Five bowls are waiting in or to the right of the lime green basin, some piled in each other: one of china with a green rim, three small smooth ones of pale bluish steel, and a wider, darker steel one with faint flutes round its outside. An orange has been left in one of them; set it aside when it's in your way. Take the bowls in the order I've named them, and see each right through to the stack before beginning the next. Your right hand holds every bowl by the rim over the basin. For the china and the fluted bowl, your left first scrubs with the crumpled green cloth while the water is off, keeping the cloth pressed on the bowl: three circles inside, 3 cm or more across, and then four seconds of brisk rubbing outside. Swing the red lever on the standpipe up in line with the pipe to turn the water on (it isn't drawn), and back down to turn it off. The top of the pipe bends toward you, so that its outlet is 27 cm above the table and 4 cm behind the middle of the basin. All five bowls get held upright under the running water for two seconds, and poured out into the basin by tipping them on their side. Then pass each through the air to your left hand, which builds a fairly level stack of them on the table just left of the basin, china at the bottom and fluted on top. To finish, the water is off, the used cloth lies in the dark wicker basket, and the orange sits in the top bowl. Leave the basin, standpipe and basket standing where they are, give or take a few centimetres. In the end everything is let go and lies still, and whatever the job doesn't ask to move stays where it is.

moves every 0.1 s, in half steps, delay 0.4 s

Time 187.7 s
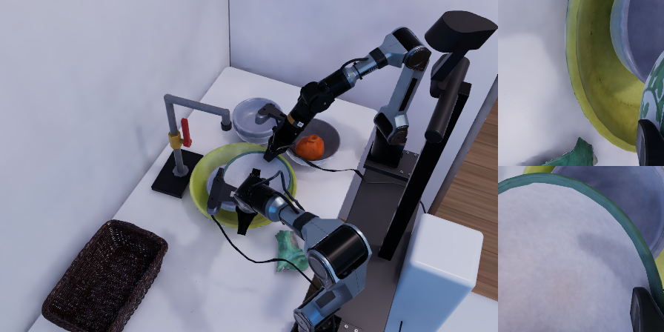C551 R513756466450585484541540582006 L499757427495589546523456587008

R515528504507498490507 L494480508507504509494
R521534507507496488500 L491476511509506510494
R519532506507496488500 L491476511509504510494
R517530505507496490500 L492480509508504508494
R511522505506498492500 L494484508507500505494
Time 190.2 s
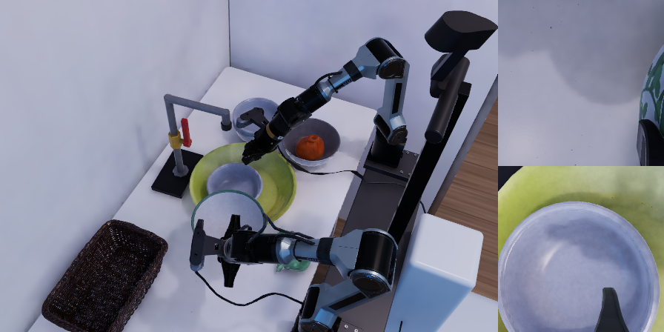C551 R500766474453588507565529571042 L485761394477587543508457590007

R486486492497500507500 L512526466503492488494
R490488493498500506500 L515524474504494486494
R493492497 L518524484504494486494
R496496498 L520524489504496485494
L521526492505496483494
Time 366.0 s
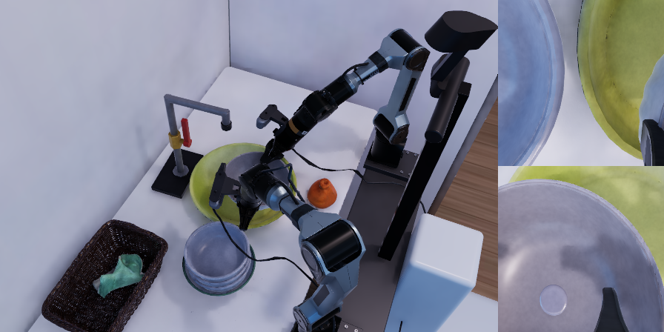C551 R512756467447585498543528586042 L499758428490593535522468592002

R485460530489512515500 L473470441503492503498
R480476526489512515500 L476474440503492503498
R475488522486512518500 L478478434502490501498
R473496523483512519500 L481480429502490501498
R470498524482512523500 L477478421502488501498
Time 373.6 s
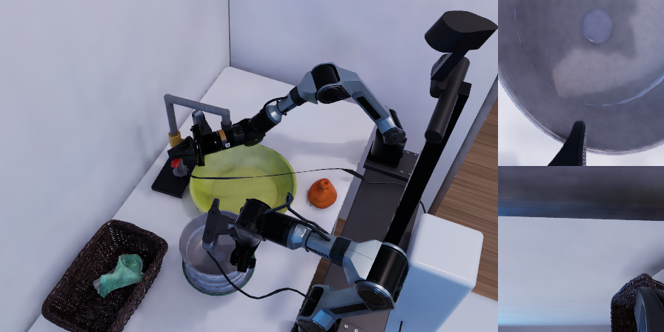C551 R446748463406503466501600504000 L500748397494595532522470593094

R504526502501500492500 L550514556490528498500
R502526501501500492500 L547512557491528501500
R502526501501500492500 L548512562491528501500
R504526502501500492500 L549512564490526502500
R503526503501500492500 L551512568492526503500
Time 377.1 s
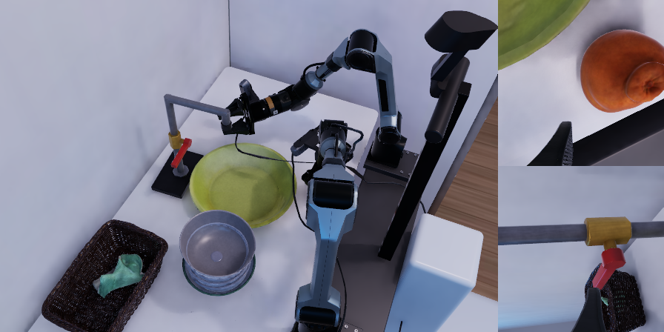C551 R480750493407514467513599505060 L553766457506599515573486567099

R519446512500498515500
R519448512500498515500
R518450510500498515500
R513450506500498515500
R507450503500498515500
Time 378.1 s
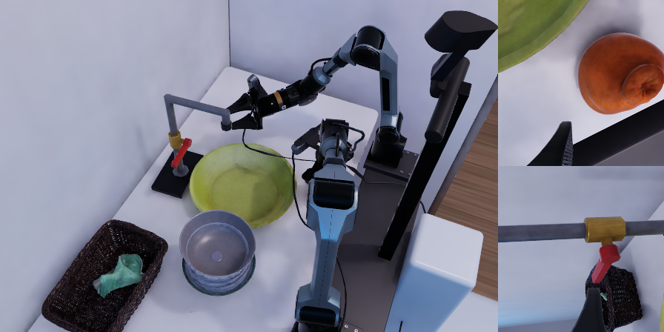C551 R486748497407514466513599505060 L553766457505599516574486566099

R500488500
R499496502
hold
hold
L498512504
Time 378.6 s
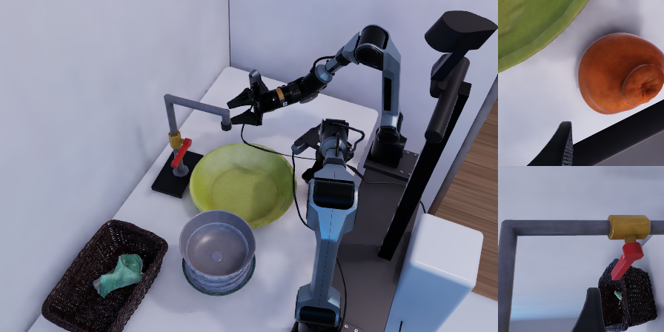C551 R486743497407508465506600505060 L553766457505599516574486566099

L499524506
L498550514
L498574521
L496564514
L496568514498498499500
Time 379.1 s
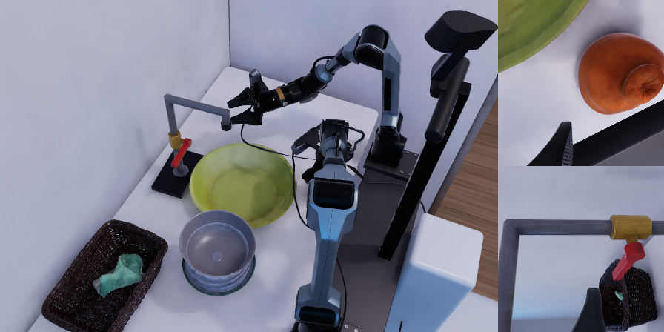C551 R486742497406507465506600505060 L553766457505599516574486566099

L494574513
L496582514
L497582512
L496566509
L497552507
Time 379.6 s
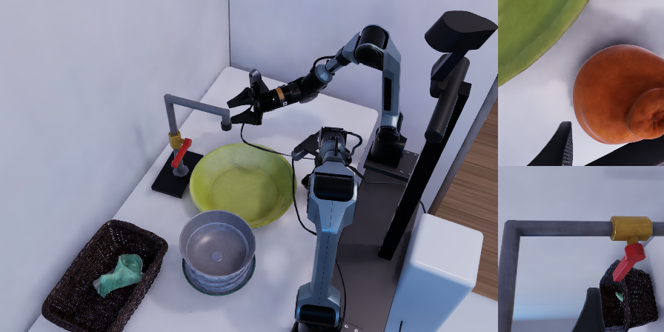C551 R486742497406507466506600505060 L554779461505599516574486566099

L495534502
L495524502
L496516500
L494510498
L494508498500498500460
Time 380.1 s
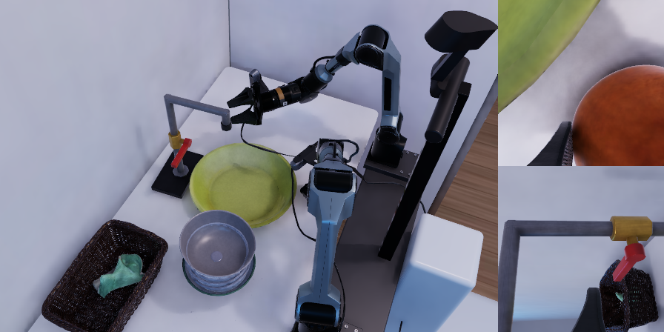C551 R486742497406507466506600505060 L555790463505599515573486566099

L494506498500498500460
L494506498500498500466
L494506498500500500469
L496504498500500500469
L499504497500500500469
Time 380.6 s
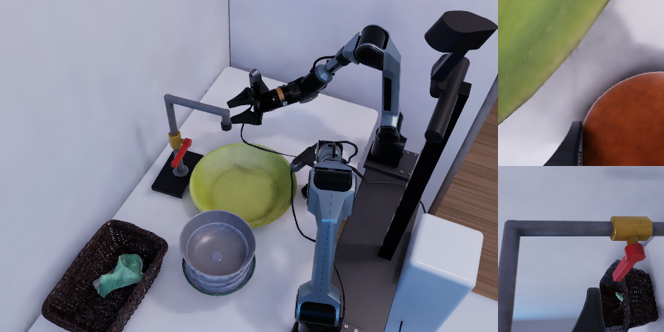C551 R486742497406507466506600505060 L554792463505599516573486567084

hold
hold
hold
hold
L499486497
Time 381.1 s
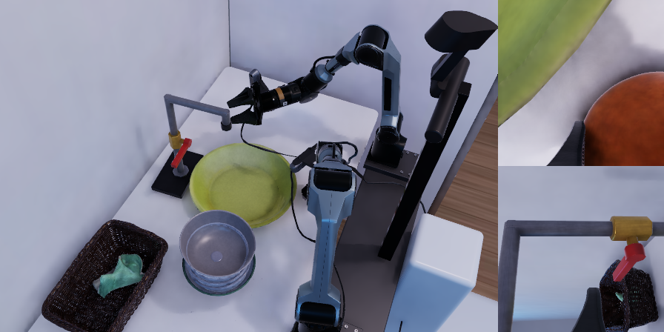C551 R486742497406507466506600505060 L554793463505599516573486566084

L498470499
L499436497
L499402502
L501376507
L502366510
L501388507
L501412503
L499444502
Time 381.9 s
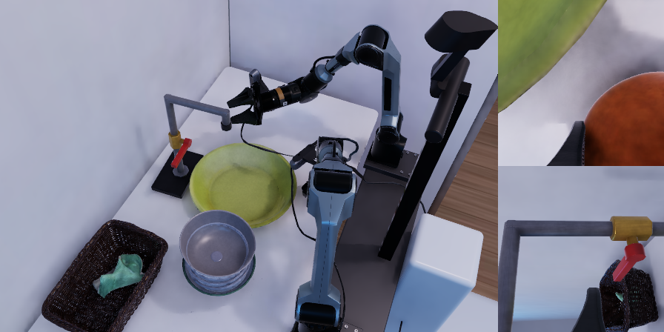C551 R486742497406507466506600505060 L554786462504599514573487567084

L501464503
L502474505
L502474505
L501474507
L501476507
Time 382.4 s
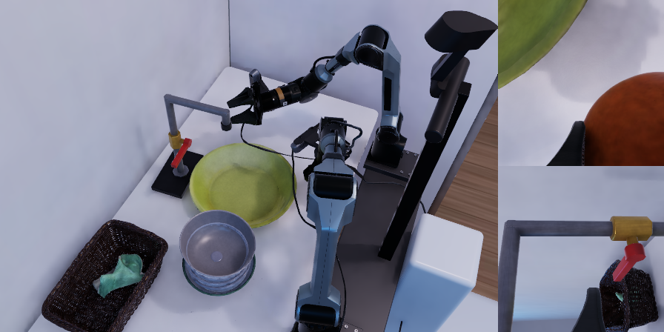C551 R486742497406507466506600505060 L554771463504599514573487567084

L502478505
L501486503
L502494501
hold
hold
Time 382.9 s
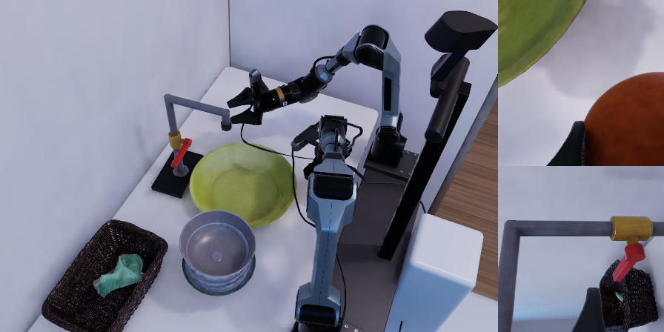C551 R486742497406507466506600505060 L554769463505599515573487567084

hold
L491492492
L477482482502502501490
L460470466503504503490
L446466453503504503490
L440466448503504503490
L437468445505504504490
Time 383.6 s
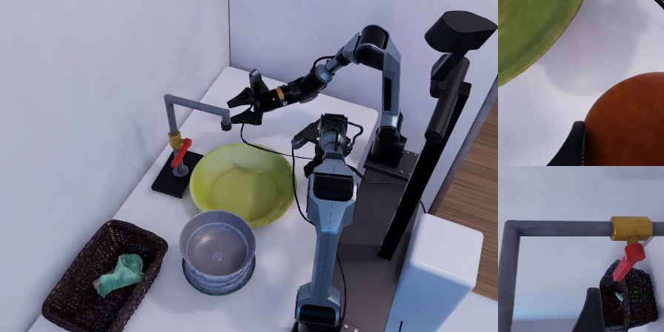C551 R486742497406507466506600505060 L554767463505599516573485566084

L438470443507504505490
L438470443507504505490
L452478460505504504490
L451480462507504505490
L445480455506502507490
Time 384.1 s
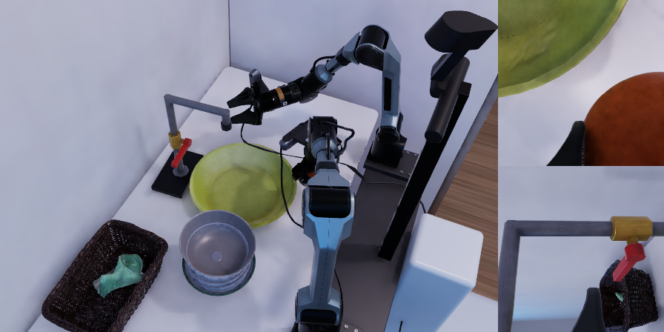C551 R486742497406507466506600505060 L543758454504598520575484565084

L440476446508502508490
L452482460507500505490
L450484459506500507490
L445484455508498508490
L438480447509496510490
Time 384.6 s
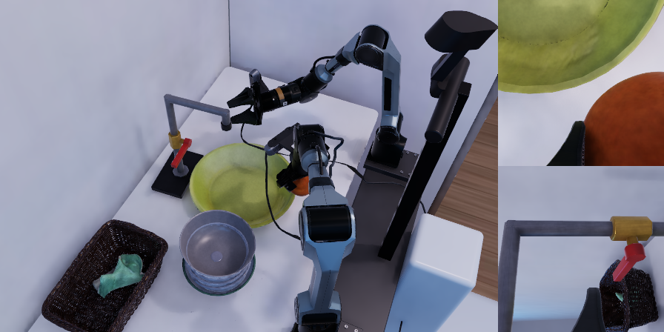C551 R486742497406507466506600505060 L533751445501597525576483563084

L452484460508498508490
L449486461507496509490
L443488456507494509490
L435486448506492511490
L449490461504494511490
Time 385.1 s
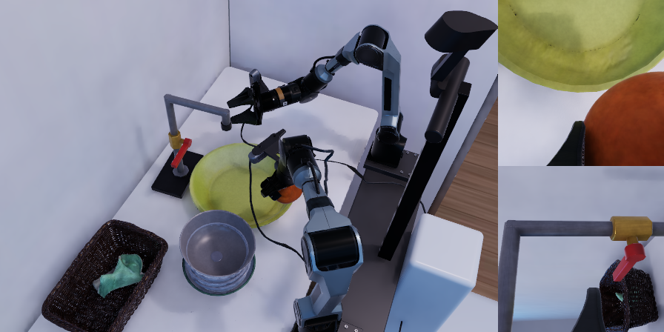C551 R486742497406507466506600505060 L522746435496595531575482564084

L450490459504494511490
L444492454503492512490
L432490445503490512490
L448494458502492510490
L448494458502492512490
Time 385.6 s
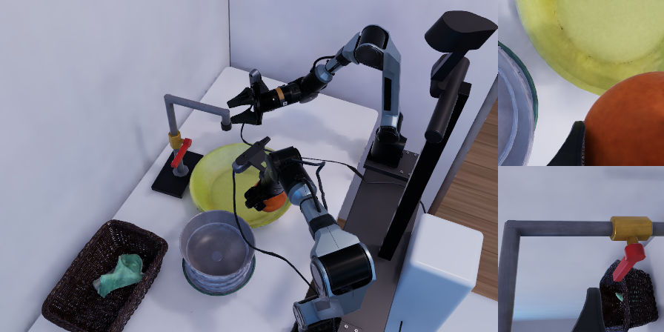C551 R486742497406507466506600505060 L511741426489593536573483567084

L445496455500488511490
L434496446499486513490
L448498458498490510490
L448500458496490509490
L444502454496488509490
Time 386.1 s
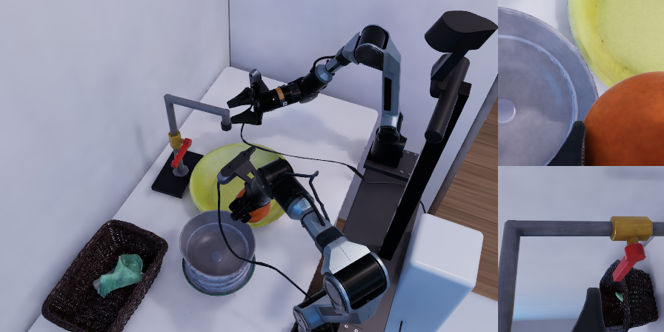C551 R486742497406507466506600505060 L500738416479591536569487571084

L433502443495486511490
L450502459496490509490
L455518463494492504490
L453536462491490501490
L461564470487492494490
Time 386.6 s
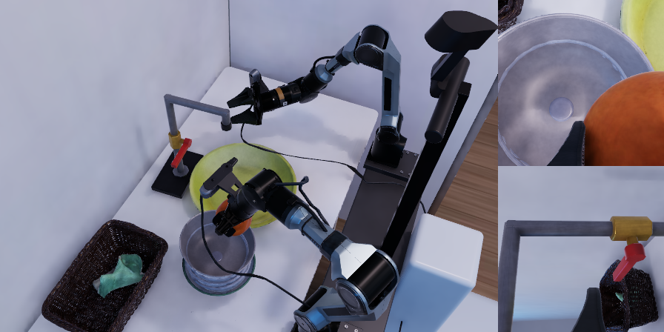C551 R486742497406507466506600505060 L489737406470590532562493578084

L476588485486496487490
L486576496488500486490
L492578499490502487490
L494582499490500487490
L495568502491500490490
